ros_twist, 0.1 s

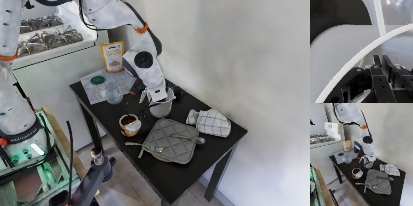R 587 -113 50, 43 15 -89, 84 28 45, 5. Camera 86 -670 691, 47 59 -66, 78 -63 -1

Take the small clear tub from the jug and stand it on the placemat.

twist: {linear: {x: 0.000, y: -0.001, z: 0.030}, angular: {x: 0.00, y: 0.00, z: 0.00}}
gripper: {position: 0.000}
